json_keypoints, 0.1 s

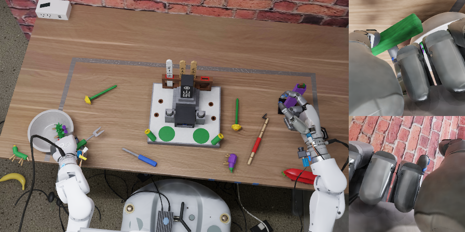R 505 -296 318, 37 90 24, -90 28 34, 23, tips -23 -147 238, -20 -176 238, -2 -142 143, 18 -144 136, 36 -150 126. L 376 376 63, 20 -5 -98, 59 80 8, 14, tips -42 152 228, -43 174 229, -14 143 136, 7 145 130, 26 152 122. Camera -9 -10 1352, 38 4 -92, 10 -100 0
{"right": {"points": [460.2, -404.2, 289.8, 523.7, -302.4, 311.1, 485.4, -290.4, 325.5], "thumb": [-23.2, -147.4, 238.0], "index": [-20.1, -175.9, 237.8], "middle": [-2.1, -142.2, 142.8], "ring": [17.8, -144.3, 136.3], "little": [35.9, -150.5, 125.5]}, "left": {"points": [352.6, 382.4, 180.2, 386.4, 390.2, 64.0, 366.1, 362.7, 61.3], "thumb": [-41.8, 151.6, 228.1], "index": [-42.8, 174.5, 229.5], "middle": [-13.6, 143.0, 135.7], "ring": [6.9, 145.1, 130.5], "little": [25.6, 151.5, 121.5]}}

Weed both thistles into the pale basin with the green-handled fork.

{"right": {"points": [460.3, -404.3, 289.6, 524.3, -302.5, 310.6, 484.9, -290.3, 325.4], "thumb": [-23.1, -147.6, 237.9], "index": [-19.8, -175.2, 237.5]}, "left": {"points": [346.2, 377.9, 154.8, 378.6, 374.2, 38.9, 367.5, 357.6, 38.0], "thumb": [-42.1, 151.2, 228.4], "index": [-43.0, 174.8, 229.6], "little": [25.6, 151.6, 121.5]}}
